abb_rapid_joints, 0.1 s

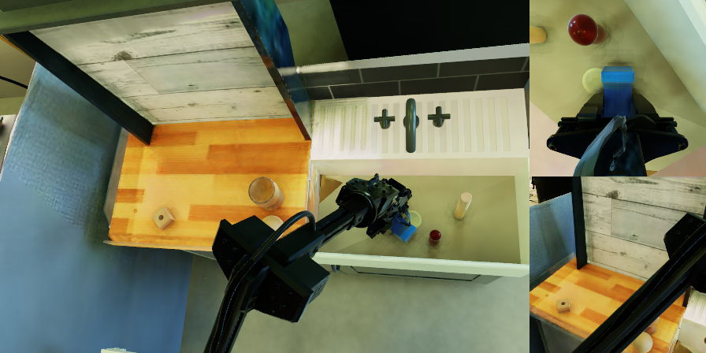R joints -30 55 -1 1 35 -84, 324 -197 22, 0 -2 -100, -80 61 -1, 30. Camera 162 -243 792, 27 34 -90, 14 -94 -31
MoveAbsJ [-30.3,54.6,-1.1,0.9,35.4,-84.2], vmax, fine, tool0;
g_MoveTo 29.6;

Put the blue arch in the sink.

MoveAbsJ [-30.4,55.5,-1.1,1.8,34.3,-84.0], vmax, fine, tool0;
g_MoveTo 45.4;
